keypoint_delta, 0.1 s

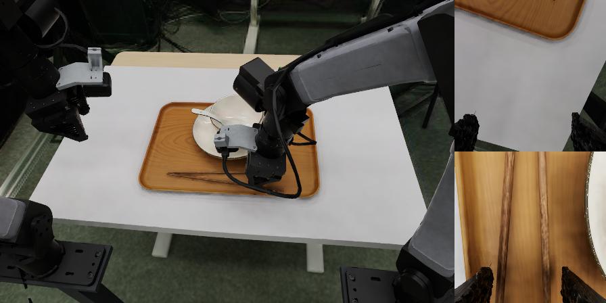R 27 534 375, -26 97 3, 11 0 99, 50. L -290 402 408, 20 98 4, 23 0 -97, 70. Camera 560, -5 78 63, 100 6 0

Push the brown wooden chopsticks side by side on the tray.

R504507498503499501502501492 L500500500499500504501500495
